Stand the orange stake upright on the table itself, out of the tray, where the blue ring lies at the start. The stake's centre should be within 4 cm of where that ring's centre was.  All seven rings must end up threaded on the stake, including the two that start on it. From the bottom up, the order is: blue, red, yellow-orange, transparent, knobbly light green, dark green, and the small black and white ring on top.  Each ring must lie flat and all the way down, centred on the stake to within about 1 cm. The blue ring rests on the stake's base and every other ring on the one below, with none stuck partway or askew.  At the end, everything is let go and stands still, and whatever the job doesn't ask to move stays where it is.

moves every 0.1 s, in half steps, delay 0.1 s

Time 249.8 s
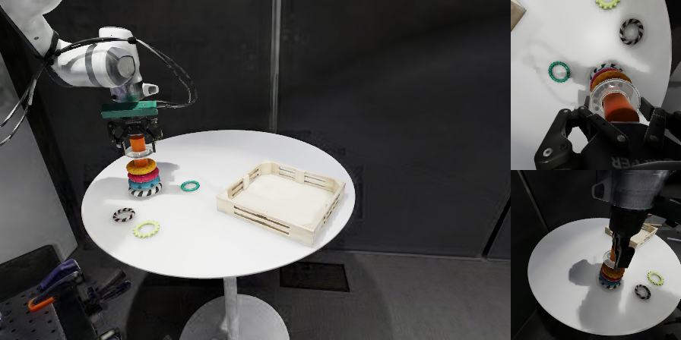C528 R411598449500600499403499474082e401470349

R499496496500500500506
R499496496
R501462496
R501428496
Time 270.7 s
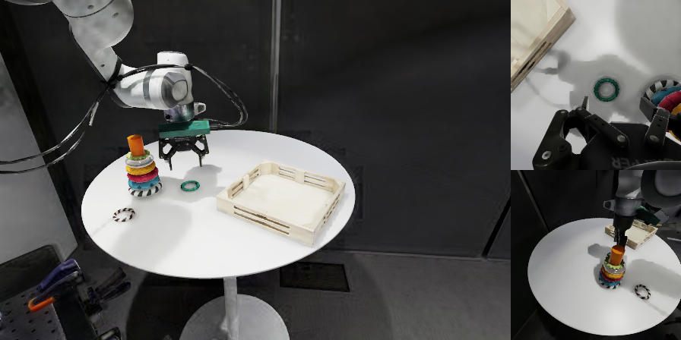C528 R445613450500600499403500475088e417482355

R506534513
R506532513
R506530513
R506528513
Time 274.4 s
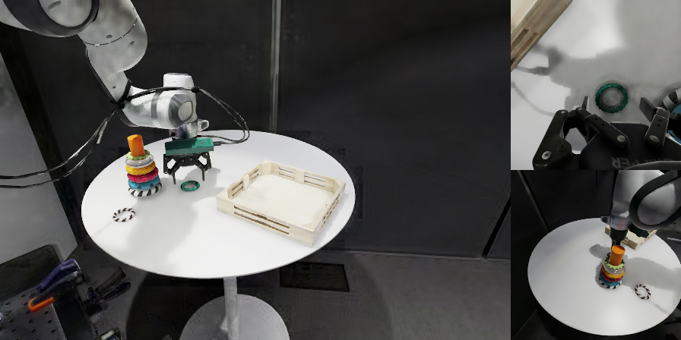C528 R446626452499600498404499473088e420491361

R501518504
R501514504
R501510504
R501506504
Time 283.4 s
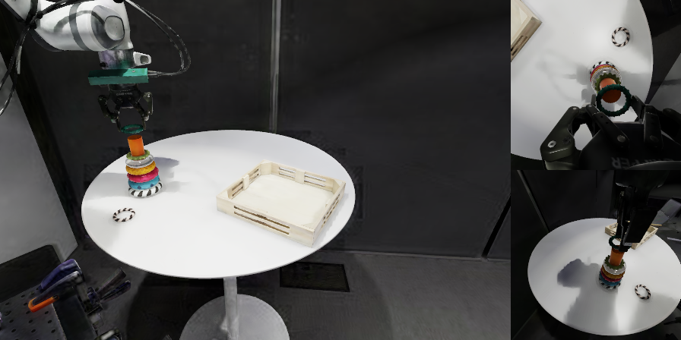C528 R410578449500600499403500475064e397463340

hold
R503512499
R501526496
R501536498
R500542500
R503546503
R504550506
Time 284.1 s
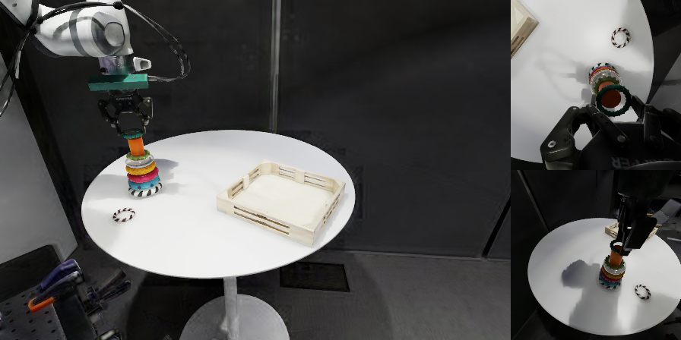C528 R409581447500600499403499475064e398463340

R508554509
R508554507
R510552508
R510546508
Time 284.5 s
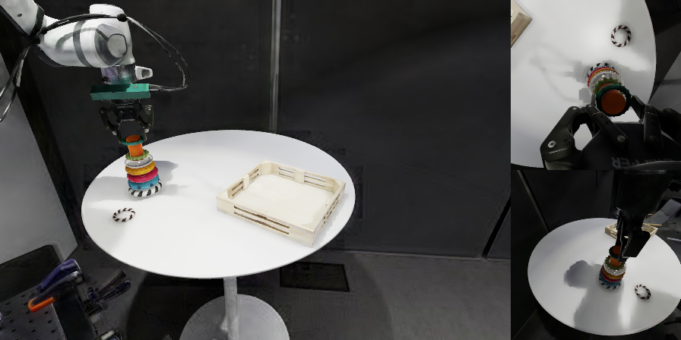C528 R409587447498600500403498475064e399465342

R509536510
R508532509
R508530509
R508532507
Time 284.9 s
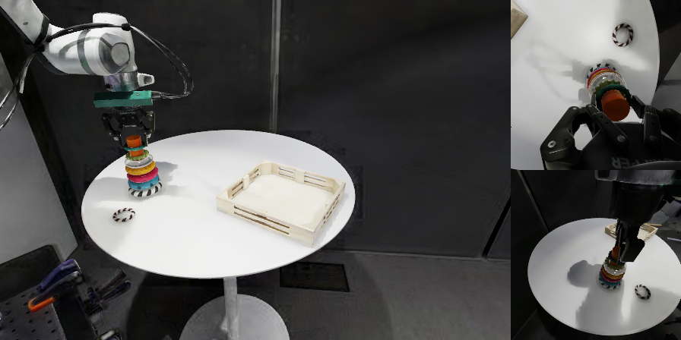C528 R409591447498600500403498475064e401466344

R508532507
R506528506
R506522508
R506518508
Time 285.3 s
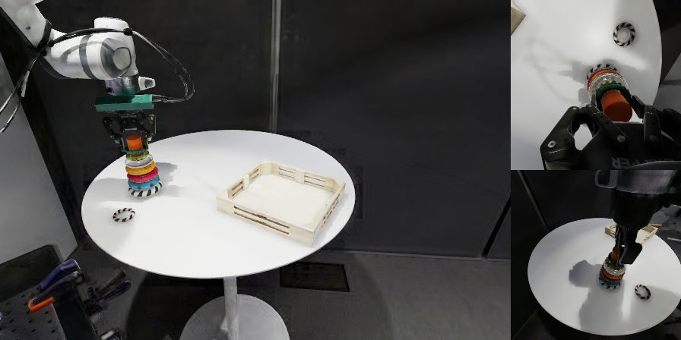C528 R409593447498600500403498475064e401467345

R506514508
R506514508
R506514508
R504512508
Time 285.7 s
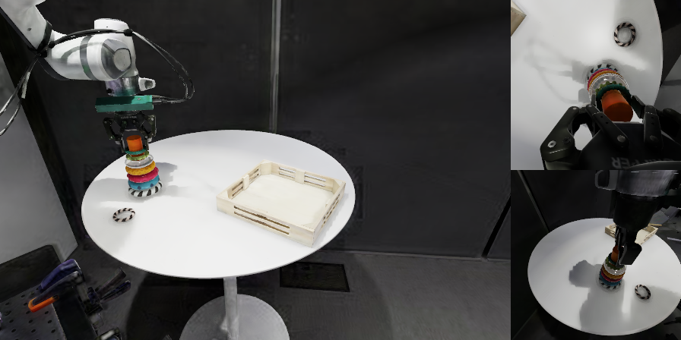C528 R409594447499600500403498475064e401467345

R504510508
R504504508
R504500508
R504498508
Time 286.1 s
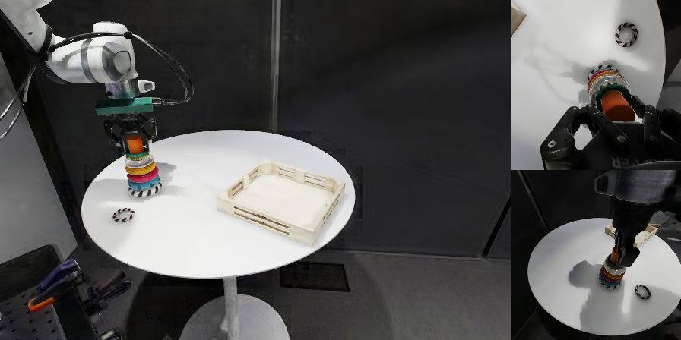C528 R410595447500600499403499475064e402468346

R502498507
R503498505
hold
hold
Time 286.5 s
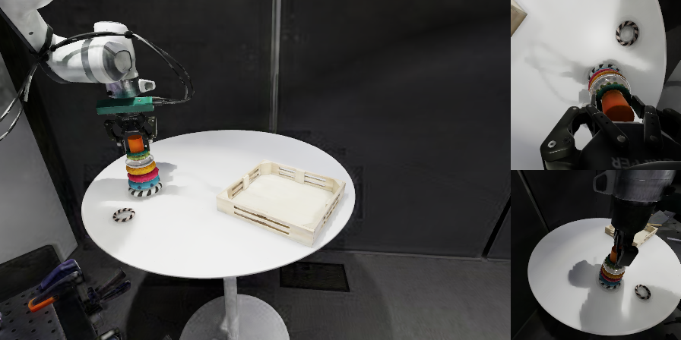C528 R410595448500600500403500475064e402468346

hold
R499500502500498500524
R500500500500498500524
R500500500500500500524
R500500500500500500517
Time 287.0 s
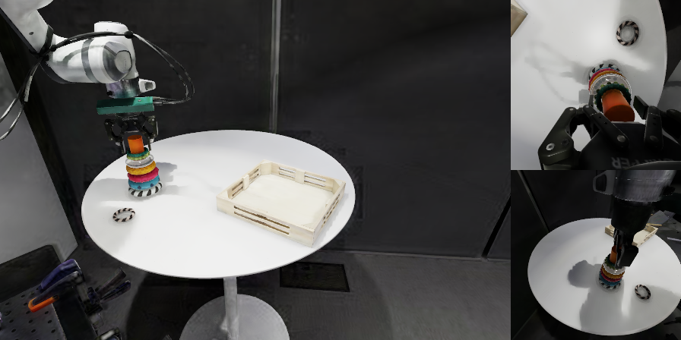C528 R410595448500600500403500474076e402468347

R500468500500500500507
R500438500
R498432476
R491432446
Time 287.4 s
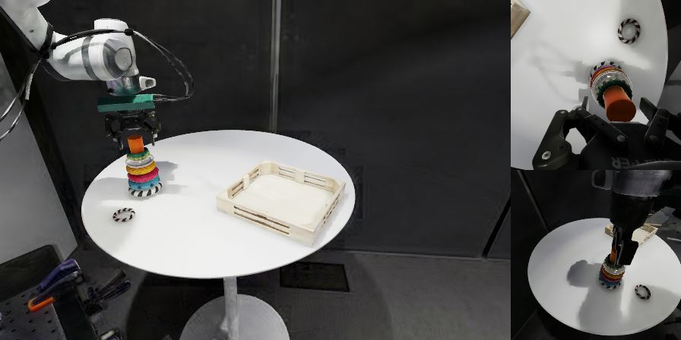C528 R410594450500600501403501475088e401468346

R485470419
R483508399495498503500
R485534394495496503500
R484548396
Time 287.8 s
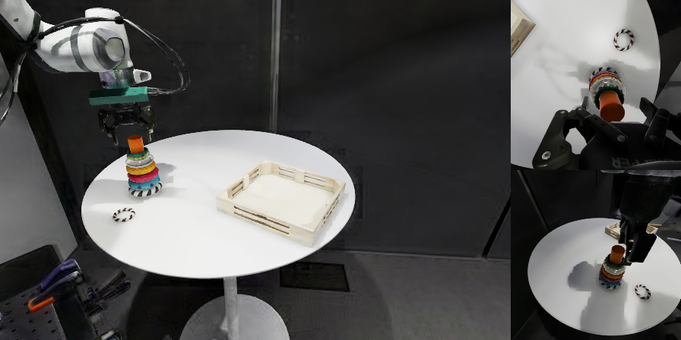C528 R410588445502600500403502475088e398464341

R485552400
R488548405
R489548406
R489546406
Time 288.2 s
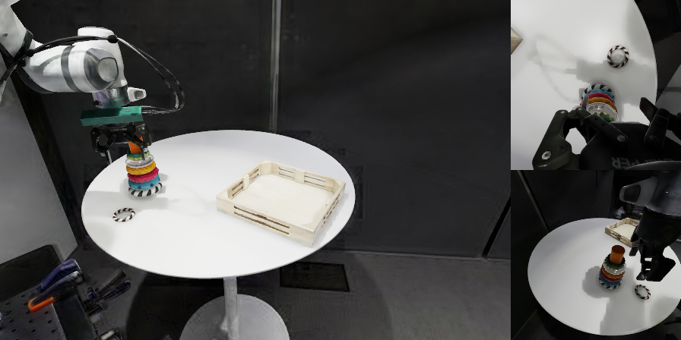C528 R408599431501600498403501475088e397462338

R490544410
R494550418
R499548428
R501546439
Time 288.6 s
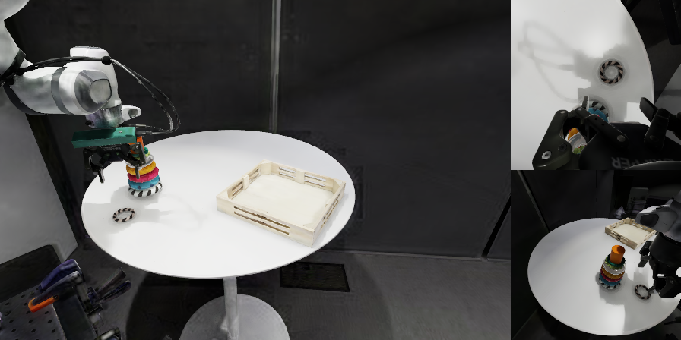C528 R406608421500600498403499475088e397462338

R502542450
R501530465
R501528477
R500526487
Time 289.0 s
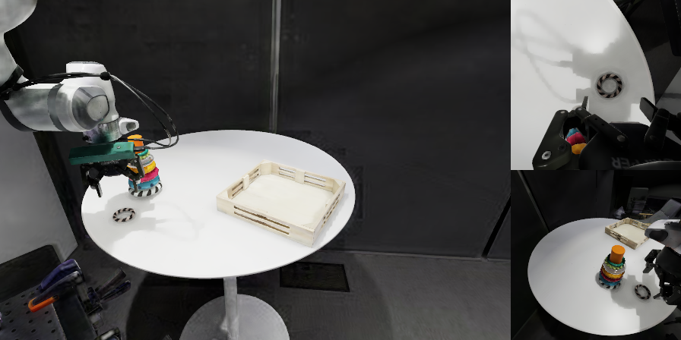C528 R406613415500600498404500474088e398462338

R499524491
R498524493
R498522493
R499520496
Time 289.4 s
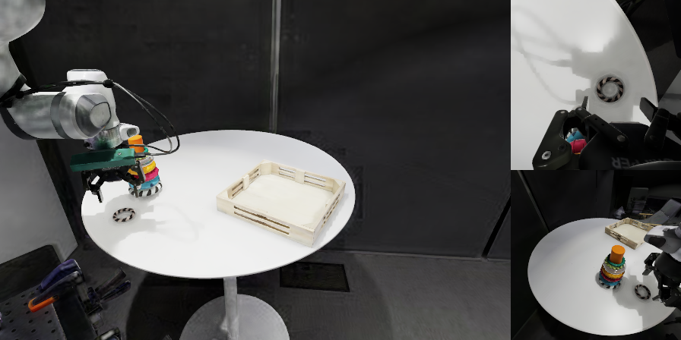C528 R406618414500600499404500474088e400464341

R499520496
R499516497
R499512497
R500506500
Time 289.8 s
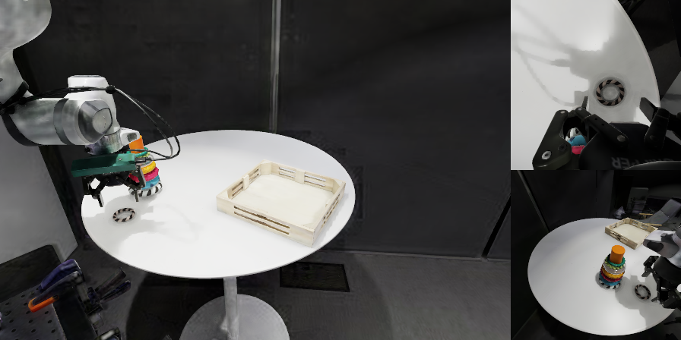C528 R406620413500600499404500474088e401465343

hold
hold
hold
hold
hold
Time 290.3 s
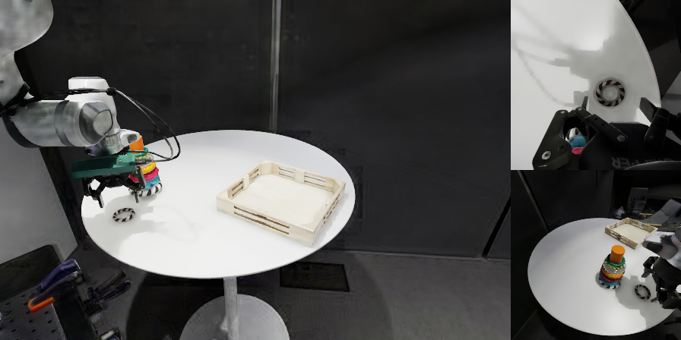C528 R406621413500600499404500474088e401466343

hold
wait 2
R500514500
R500524500
R500532500
